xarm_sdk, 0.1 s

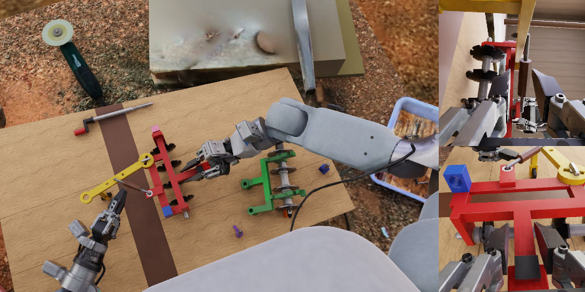R 372 -2 210, 0 87 -50, 100 0 0, 27. L 382 159 216, 73 -69 0, 4 4 100, 22. Camera 101 9 1213, 30 -11 -95, -35 -94 0
right.set_servo_cartesian([372.1, -2.0, 210.5, -179.6, -60.0, 89.7])
right.set_gripper_position(229)
left.set_servo_cartesian([381.9, 159.1, 216.2, 89.9, 3.3, 46.7])
left.set_gripper_position(184)

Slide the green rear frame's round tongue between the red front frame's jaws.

right.set_servo_cartesian([372.1, -22.5, 224.0, -180.0, -60.0, 90.1])
right.set_gripper_position(236)
left.set_servo_cartesian([368.5, 174.5, 228.9, 89.4, 0.6, 45.1])
left.set_gripper_position(183)
